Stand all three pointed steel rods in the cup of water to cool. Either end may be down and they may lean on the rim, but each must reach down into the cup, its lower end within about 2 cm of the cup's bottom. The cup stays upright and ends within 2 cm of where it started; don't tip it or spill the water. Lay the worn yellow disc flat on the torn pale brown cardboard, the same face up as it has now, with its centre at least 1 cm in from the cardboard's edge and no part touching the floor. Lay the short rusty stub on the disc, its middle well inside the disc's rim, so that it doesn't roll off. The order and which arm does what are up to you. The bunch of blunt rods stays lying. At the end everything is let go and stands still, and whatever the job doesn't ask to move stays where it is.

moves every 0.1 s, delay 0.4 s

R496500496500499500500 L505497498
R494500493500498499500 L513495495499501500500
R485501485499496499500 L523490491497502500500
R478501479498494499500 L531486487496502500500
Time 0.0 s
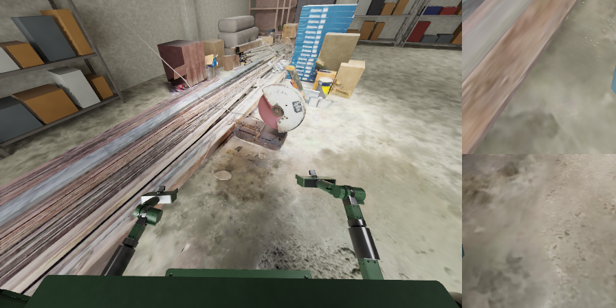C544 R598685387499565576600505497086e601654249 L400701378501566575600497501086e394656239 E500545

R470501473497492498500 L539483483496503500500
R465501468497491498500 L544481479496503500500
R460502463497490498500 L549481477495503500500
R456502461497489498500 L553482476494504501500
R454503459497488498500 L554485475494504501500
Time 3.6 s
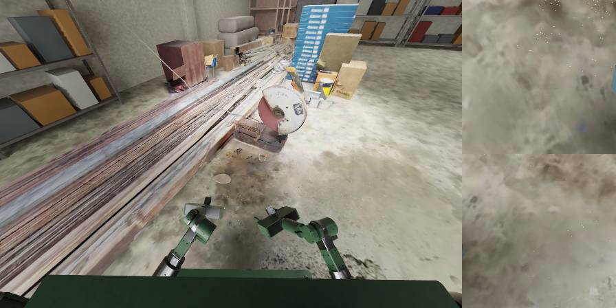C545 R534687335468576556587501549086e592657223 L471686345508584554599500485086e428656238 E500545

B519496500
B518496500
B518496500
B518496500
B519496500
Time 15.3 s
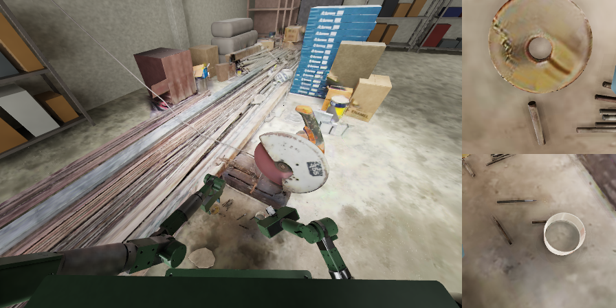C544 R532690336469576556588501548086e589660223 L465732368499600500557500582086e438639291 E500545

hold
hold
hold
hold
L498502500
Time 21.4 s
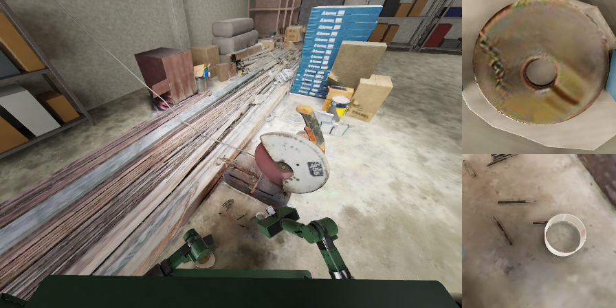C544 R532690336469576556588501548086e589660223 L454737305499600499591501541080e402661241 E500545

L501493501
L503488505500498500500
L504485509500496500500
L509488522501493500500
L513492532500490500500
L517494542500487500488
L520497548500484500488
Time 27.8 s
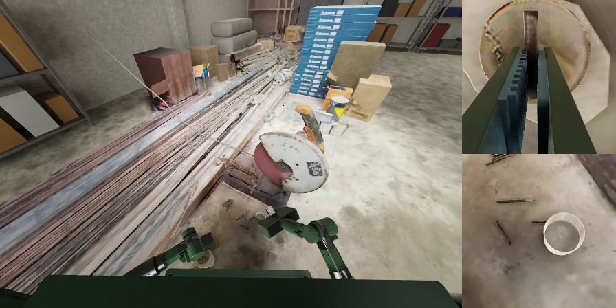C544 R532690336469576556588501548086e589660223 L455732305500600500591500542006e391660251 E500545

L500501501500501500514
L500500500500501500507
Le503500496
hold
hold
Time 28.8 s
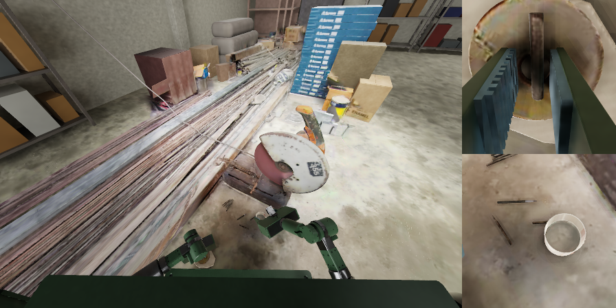C544 R532690336469576556588501548086e589660224 L455737304499600500591501541018e395661248 E500545

R484524504490489493500 L500473501
R480529506488487491495 L498468501505500502511
R477533507488485489495 L496465502509500504511e508502485
R476535507488484488484 L495468503511500506515e510502481
R474536507487483487485 L495470503512499506513
R475535508489484486480 L495478503512500506515
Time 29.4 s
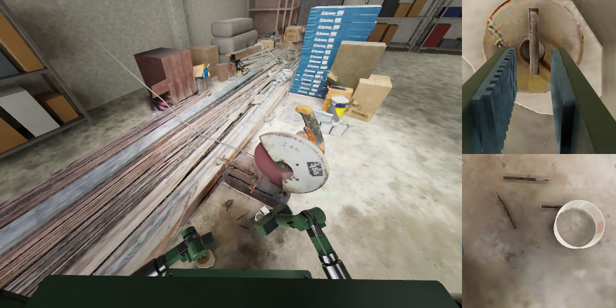C544 R528701337469586541580500559085e587661236 L456727305499600502591500541023e395661247 E500545

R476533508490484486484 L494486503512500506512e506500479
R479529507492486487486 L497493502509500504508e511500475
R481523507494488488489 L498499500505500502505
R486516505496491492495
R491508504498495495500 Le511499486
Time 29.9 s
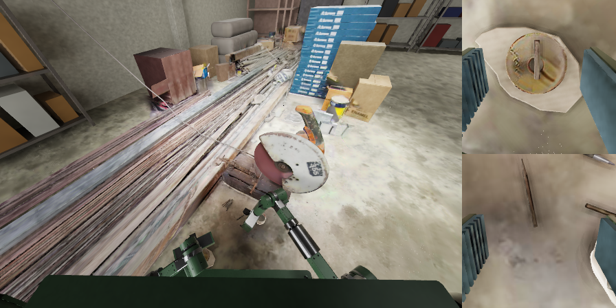C544 R515722339484598510558501581057e575655263 L453711307489596524591500542053e398661241 E500545

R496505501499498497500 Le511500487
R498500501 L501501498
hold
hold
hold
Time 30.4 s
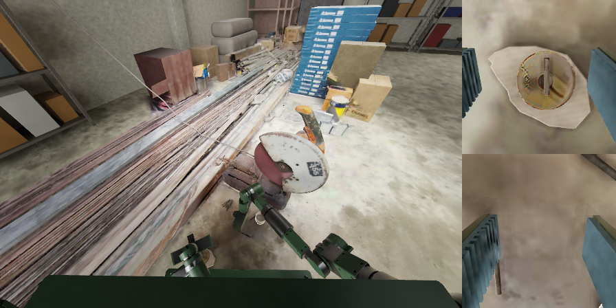C544 R508732341500600499544501590045e561645279 L451710307486594531591500542059e400661233 E500545

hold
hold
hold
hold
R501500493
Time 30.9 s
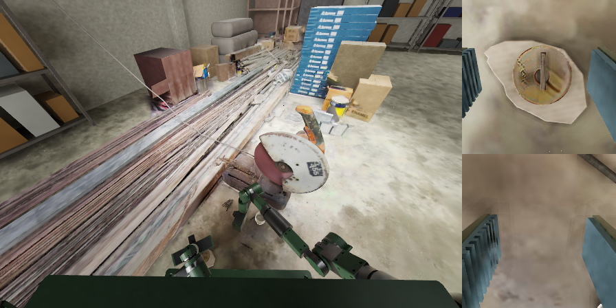C544 R508732341500600499544501590045e561645279 L452710307486594530591500542059e402661231 E500545

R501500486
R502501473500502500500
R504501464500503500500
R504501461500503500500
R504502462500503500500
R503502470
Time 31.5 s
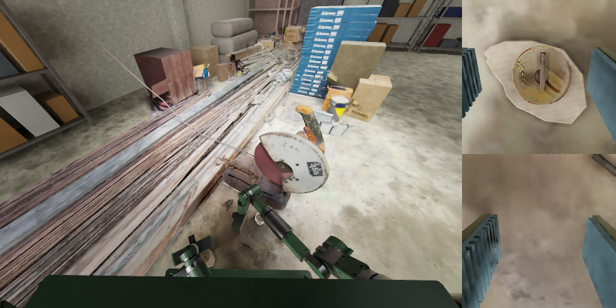C544 R506731338499600500544500590045e562647275 L452710307486594530591500542059e402661231 E500545

R503501479499502500500
R501501489e506503496
R500501497e505501502
hold
hold
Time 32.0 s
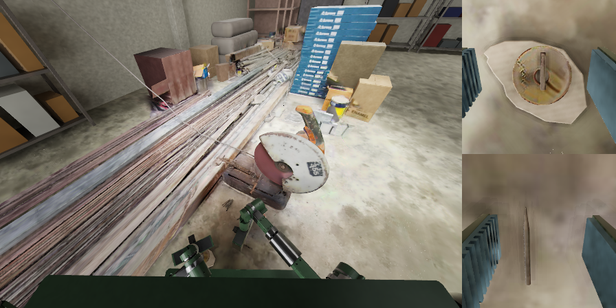C544 R508731320499600500548501588045e566654261 L452710307486594530591500542059e402661231 E500545

hold
hold
R501502500500499500489
R501505499500499500489
R501510499500499500486
R501513499500499500489
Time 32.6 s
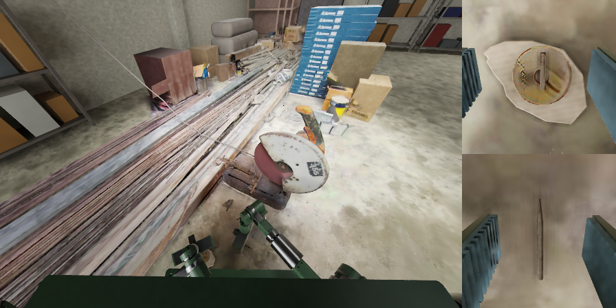C544 R508731318499600499549501587045e567655260 L452710307486594530591500542059e402661231 E500545

R501512499
R500512500
R500508500
R500503500
R499501499500500500474
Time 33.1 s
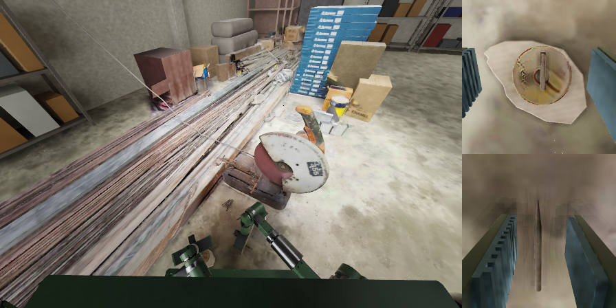C544 R509736318499600499548501588026e568655260 L452710307486594530591500542059e402661231 E500545

R499500500500500500474
R500500500500500500491
hold
hold
hold
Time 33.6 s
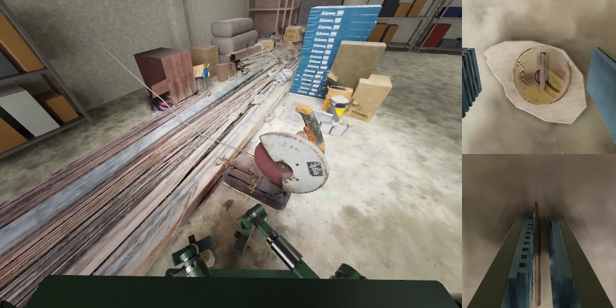C544 R509739317500600499548501588007e568655260 L452710307486594530591500542059e402661231 E500545

R500495500
R500489500
R504480507503502505497
R509473514505504510497
R516469522509507516497
R520465528512510520497
R526468532515512523497
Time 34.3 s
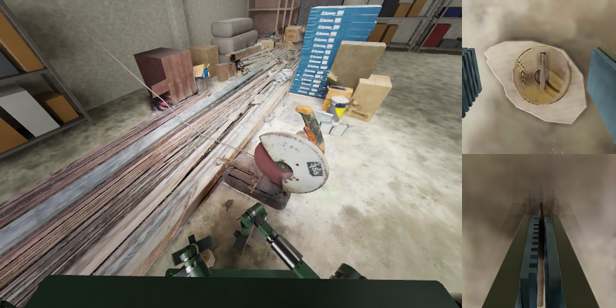C544 R509735319498600501548501588004e570656258 L452710307486594530591500542059e402661231 E500545

R528469536518513525497
R528477536520513524497
R528483536521513523497
R527493531518512520497
R523499527517510517497
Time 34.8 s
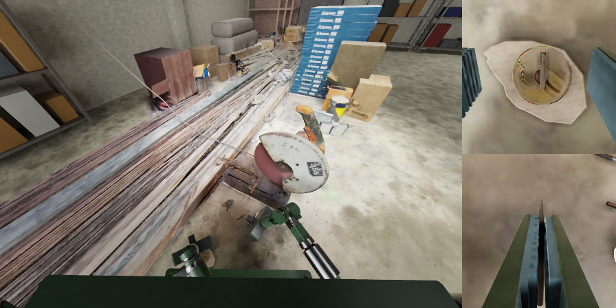C544 R518717334465590527562501578004e588660245 L452710307486594530591500542059e402661231 E500545

R516500520512507511497
R511501512507505507497
R505500506504503504497
R502501501
hold
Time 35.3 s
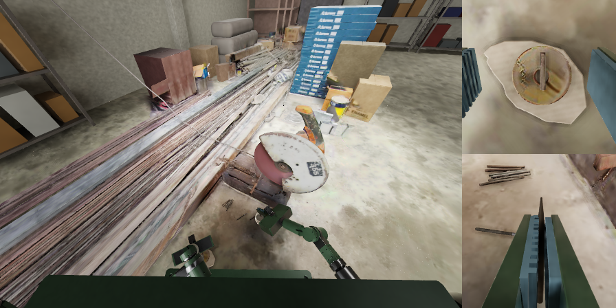C544 R531710351447556564577501564004e605660230 L452710307486594530591500542059e402661231 E500545

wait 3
R500504500
R500508500
R499513500
R500517500
R500519500
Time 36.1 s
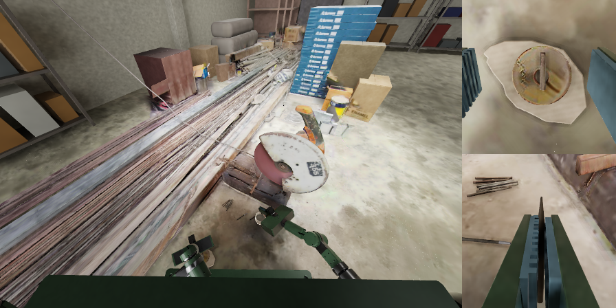C544 R533711353447550568579502561004e609659230 L452710307486594530591500542059e402661231 E500545

R500519500
R500514501
R501510501
R500504500500500500514
R500501500500500500509
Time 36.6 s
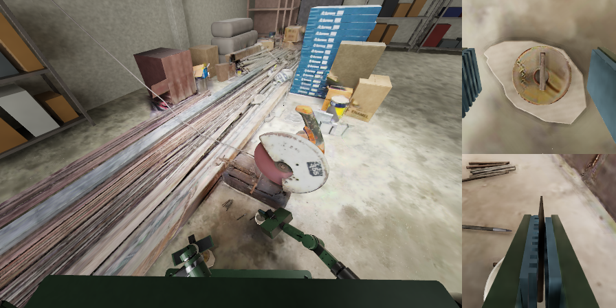C544 R533719353447550568579502561004e612659234 L452710307486594530591500542059e402661231 E500545

hold
hold
hold
hold
R500495500
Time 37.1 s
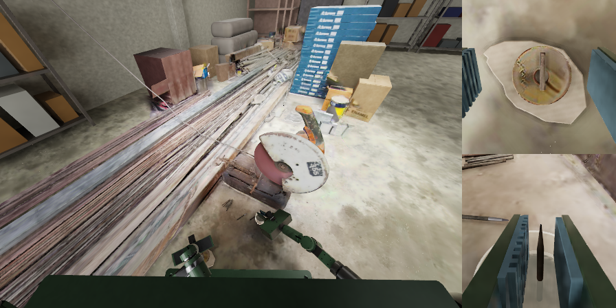C544 R533723353447550568579502561014e615658238 L452710307486594530591500542059e402661231 E500545

R500490500
R497485500498496498500
R494483499496492497500
R489488499493486493504
R485493499491480489500
R481495500490475485513
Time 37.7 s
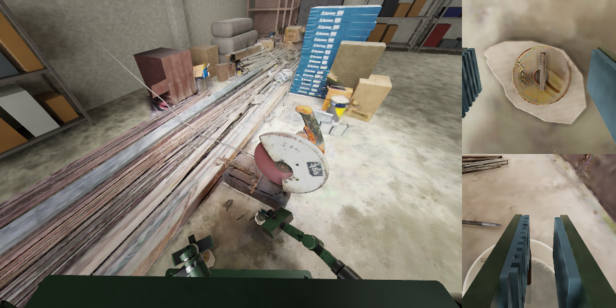C544 R534720354446551567579501562013e614658238 L452710307486594530591500542059e402661231 E500545

R477497501490471482511
R476498502492468479513
R474498502493466477511
R473500502496465476509
R472503502499465476506
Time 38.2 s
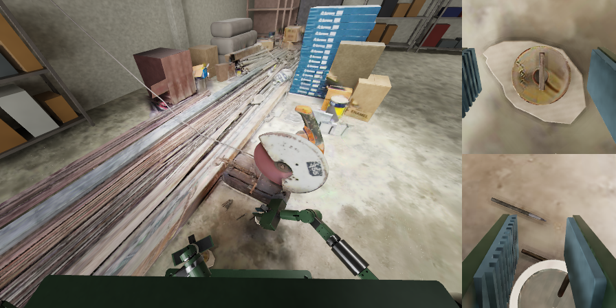C544 R525716352440571536552501586027e612656255 L452710307486594530591500542059e402661231 E500545

R500500500500500500500 B500500500
R500500500500500500500 B500500500
R518531486495483483500
R491497502500494497500
R503493513501496497500
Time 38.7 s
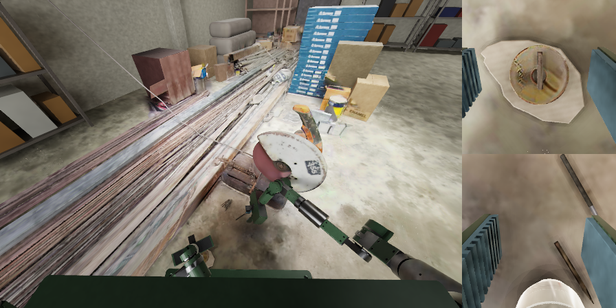C544 R512717351456590502504500600044e597646287 L452710307486594531591499542059e402661231 E500545

R503497503e501498503
R501490513e499494509
R500495506
hold
hold
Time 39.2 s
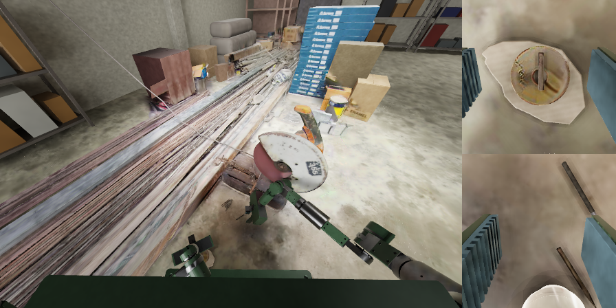C544 R516722347463593496498503600044e597646286 L452711307486594531591500542059e402661231 E500545

hold
R497500497
R496500496501499499500
R489504495503493494500
R482507493505487491500
R478510498506482488500
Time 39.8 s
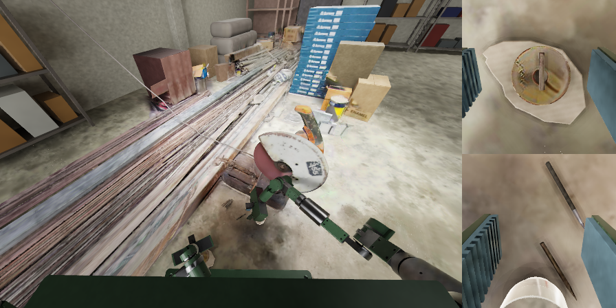C544 R516720350463593498498502600044e597645289 L452711307486594531591500542059e402661231 E500545

R478514502506478485500
R478514505505477486500
R481514508504479486500e439483504
R485510507503484489500e447487498
R488506503501489493500
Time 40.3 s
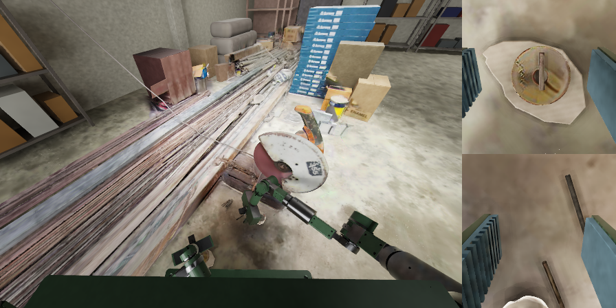C544 R510725347479598498476497597044e586642293 L452711307486594531591500542059e402661231 E500545

R493502502501495497500
R498499502
hold
hold
hold
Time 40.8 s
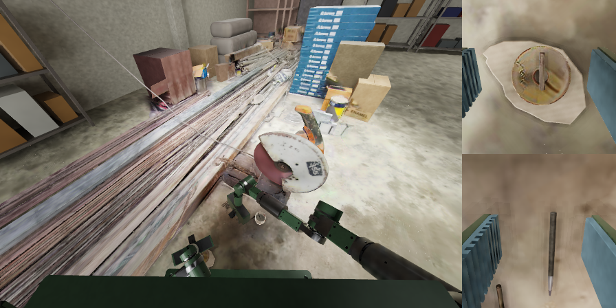C544 R502731350500600499447501585044e561634297 L452711307486594531591500542059e402661231 E500545

R499503501500500500490
R499506502500500500490
R501510503500501500486
R499512502500501500488
R499512501
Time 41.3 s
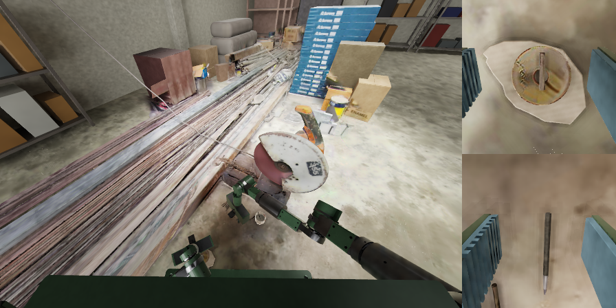C544 R502731350500600499446500584044e561633297 L452711307486594531591500542059e402661231 E500545

R498511500
R499507500
R499503500
R499502500500500500475
R499501500500500500476
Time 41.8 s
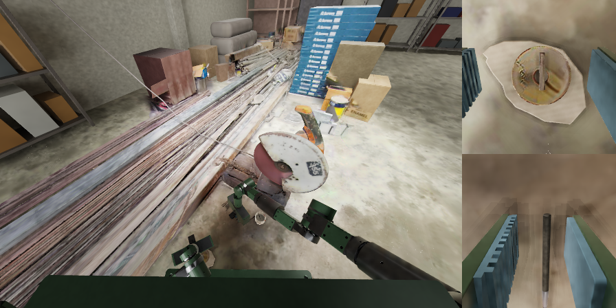C544 R503738351501600499448501585026e555631296 L452711307486594531591500542059e402661231 E500545

R500500500500499500492
hold
hold
hold
hold
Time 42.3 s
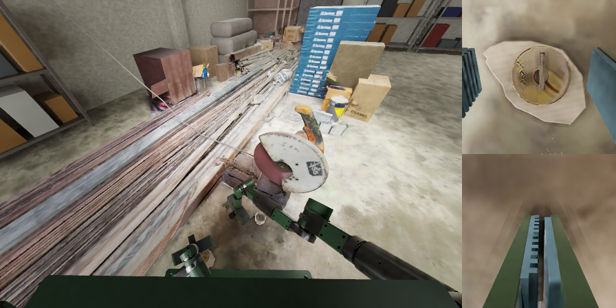C544 R502739352500600500448500585004e553630296 L452711307486594531591500542059e402661231 E500545

R500494500
R500488500
R504477500503505503498
R508469501505510505498
R516465500507517508498e554532481
R519461501510522511498e555533472
R522461501511527516498
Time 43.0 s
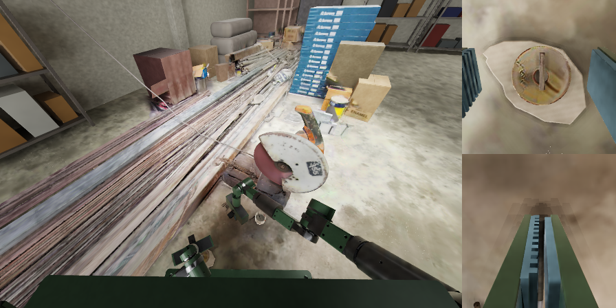C544 R500734352498600501448498586004e557632296 L452711307486594531591500542059e402661231 E500545

R525462501511531519498
R526467499509534523498
R526472499508535527498
R527484499506533530498
R526493498504530532498
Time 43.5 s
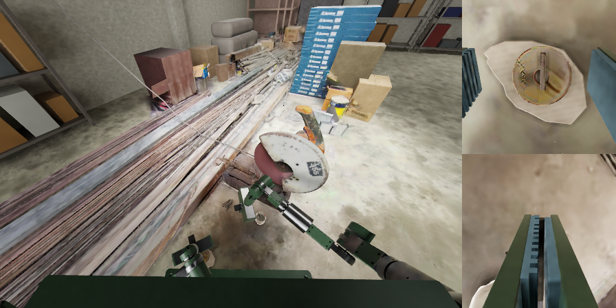C544 R508713352481596522490476596004e586648282 L452711307486594531591500542059e402661231 E500545

R525500497503524529498
R522503497504519527498
R519507498504514523498
R517510498503509519498
R512509499503505513498
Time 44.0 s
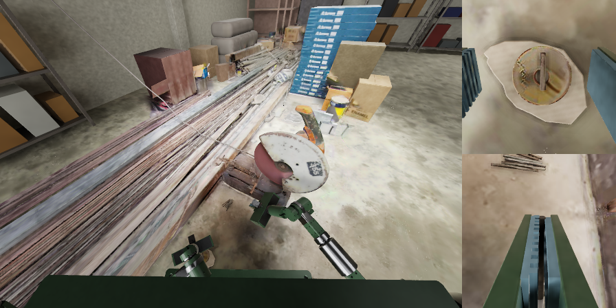C544 R521701353457573553561479577004e604659251 L452711307486594531591500542059e402661231 E500545

R509508499502503507498
R504504499501501503498
hold
hold
hold
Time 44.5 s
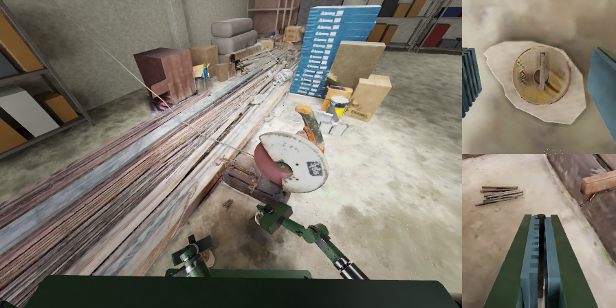C544 R530705353447551568579500561004e614658234 L452711307486594531591500542059e402661231 E500545

hold
R500504500
R500509500
R500517500
R500522501
R500524500
R500524500
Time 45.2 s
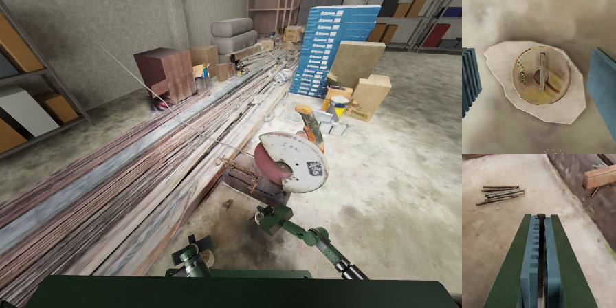C544 R530707352447550568579501561004e616658235 L452711307486594531591500542059e402661231 E500545

R501518501
R501512501
R500506500500500500514
R500501500500500500510
hold
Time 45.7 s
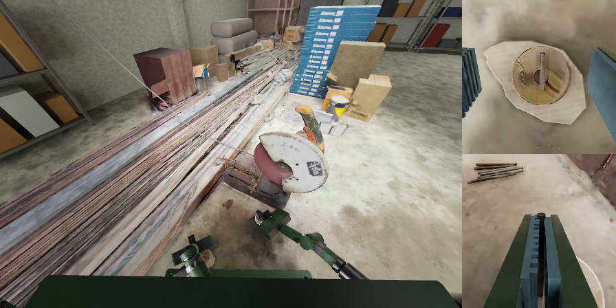C544 R530719352446550568579501561004e619657240 L452711307486594531591500542059e402661231 E500545

hold
hold
hold
R499495500
R499490500
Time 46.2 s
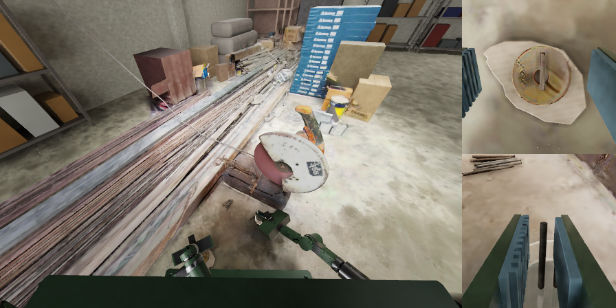C544 R530721352447550568579501561014e620657242 L452711307486594531591500542059e402661231 E500545

R499486500499499497500
R498483499498498494500
R495487499497495488500
R494493498496492483500
R492497498496487477510
R491500499496482472510
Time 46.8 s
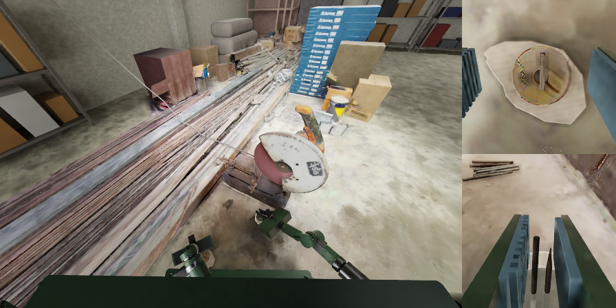C544 R531716353448552567578498562014e616658239 L452711307486594531591500542059e402661231 E500545

R490498500497475469510
R489498500497469467507
R490498501495466469506
R489497502493463471500
R489497501491465476500
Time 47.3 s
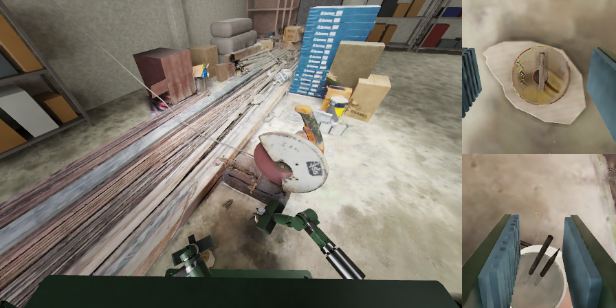C544 R527715351460578549554476581026e606658249 L452711307486594531591500542059e402661231 E500545

R489496501489468480500
R491502501489472484500
R491507501490477488500
R494516501493485492500
R495523501496491496500
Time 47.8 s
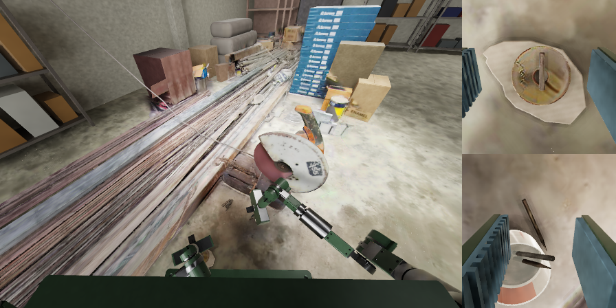C544 R522715349486598517477480595034e596649282 L452711307486594531591500542059e402661231 E500545

R497525499498495498500
R499525499e484504491
R499520500e487505490
R499515498
R499507499
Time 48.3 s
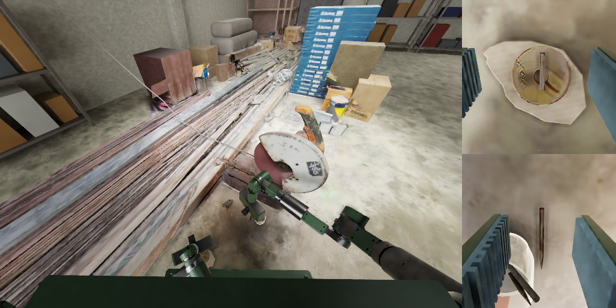C544 R519724349500600500446500584034e582640295 L452711307486594531591500542059e402661231 E500545

hold
hold
hold
hold
R500502500500500500495
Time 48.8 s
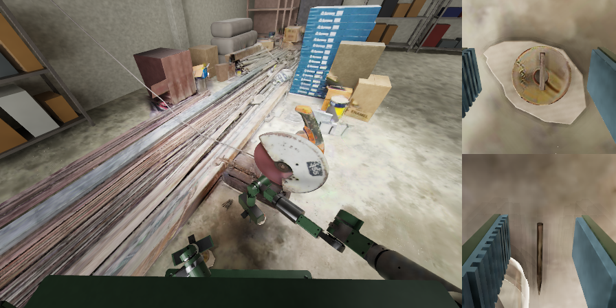C544 R519731349500600500445500584034e577641293 L452711307486594531591500542059e402661231 E500545

R500505500500500500495
R501510499500500500493
R501513499500500500494
R500513499
R499512500
R500508500
R500504500
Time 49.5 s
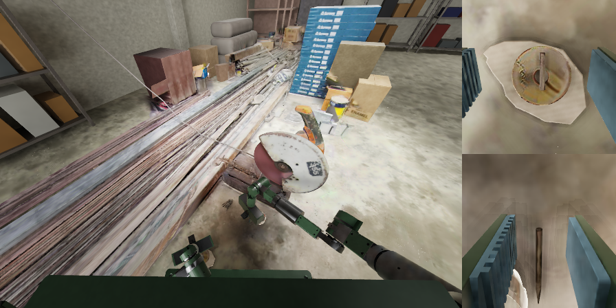C544 R519734350500600500445500584027e576641293 L452711307486594531591500542059e402661231 E500545

R500501500500500500475
R500500500500500500475
R500500500500500500491
hold
hold
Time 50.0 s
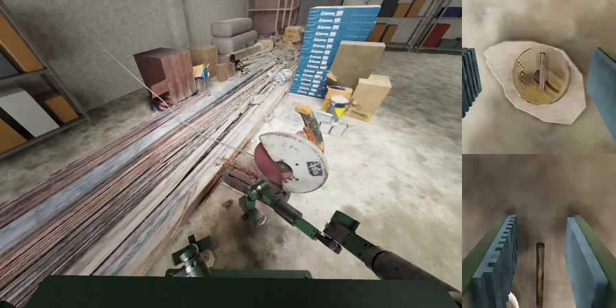C544 R519739349500600500445500584026e574641292 L452711307486594531591500542059e402661231 E500545

hold
R498494504
R496488507
R496477507
R497468507
R501461505503506503498
R504457502505511505498
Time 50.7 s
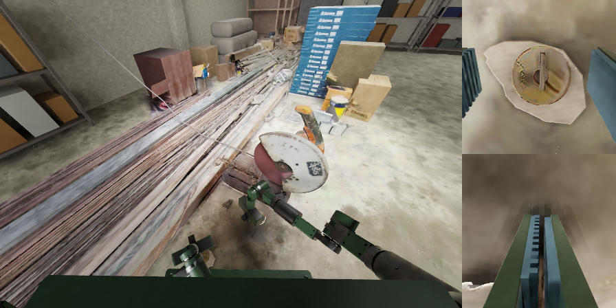C544 R519738350500600500445500583003e575641292 L452711307486594531591500542059e402661231 E500545

R507458500508516508498
R510460500510522511498
R512467500510528516498e533524462
R512471500511531519498e529526451
R513483498509534524498
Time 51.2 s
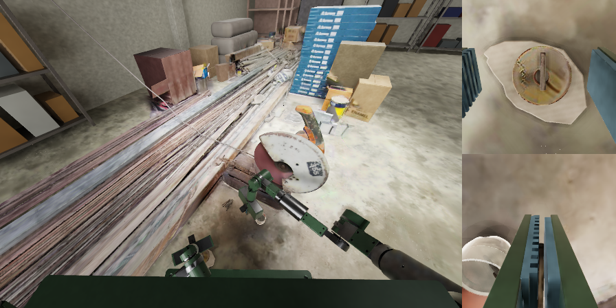C544 R517717353494600506455492589003e583642291 L452711307486594531591500542059e402661231 E500545

R513494498507536528498
R515500497505534530498
R514502497504531532498
R513502497503525530498
R512504496503519528498
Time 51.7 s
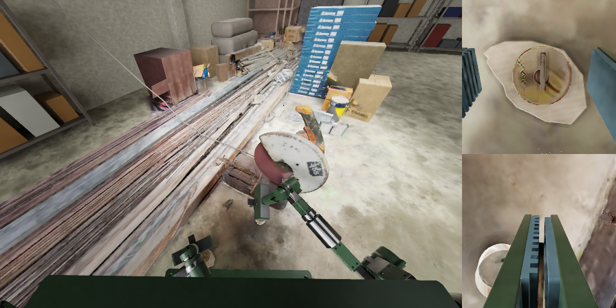C544 R521702353473591533511469594003e598654272 L452711307486594531591500542059e402661231 E500545

R510507497503514524498
R510510497503510519498
R507509498503506512498
R504507499502503507498
R502503500501501504498
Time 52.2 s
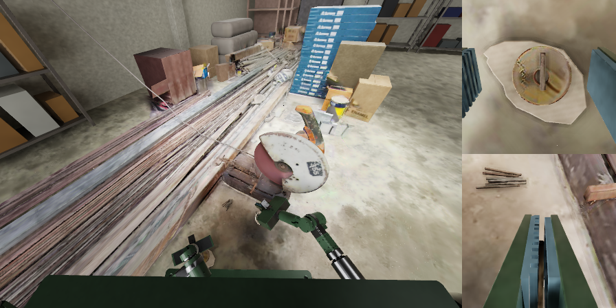C544 R528701353451561562573490567003e604660236 L452711307486594531591500542059e402661231 E500545

R502501500
hold
hold
hold
R499505500
